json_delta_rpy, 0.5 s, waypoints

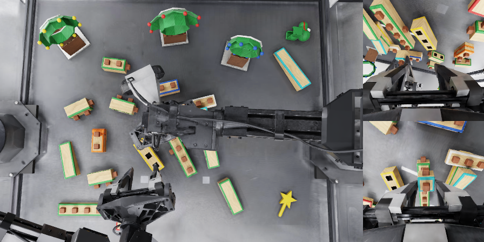R 36 16 83, 0 -3 -100, 49 -87 2, 31. L -70 70 125, 65 -3 -76, -19 96 -20, 52. Camera -7 -11 712, 9 -1 -100, 2 -100 1

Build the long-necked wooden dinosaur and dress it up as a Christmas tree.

{"right": {"position": {"x": 1.6, "y": 6.1, "z": -4.8}, "rotation": {"roll": 1.9, "pitch": -0.4, "yaw": -0.5}, "grip": 0.00}, "left": {"position": {"x": 3.1, "y": -0.9, "z": 0.4}, "rotation": {"roll": -0.2, "pitch": -0.9, "yaw": 0.3}}}
